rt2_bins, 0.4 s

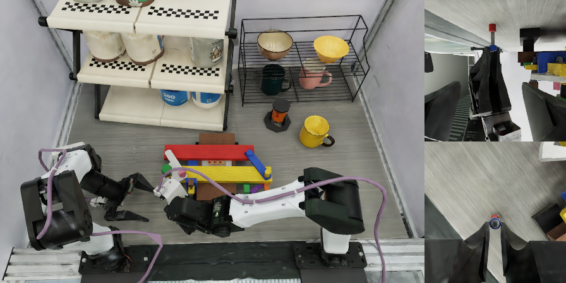R 108 119 57, 44 56 -71, 79 -62 0, 13. L 132 212 98, -17 -68 -71, 97 -25 1, 80. Camera -193 21 953, 53 0 -85, -2 -100 -1

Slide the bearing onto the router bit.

0 128 128 125 128 128 128 255 128 128 128 128 128 128 58
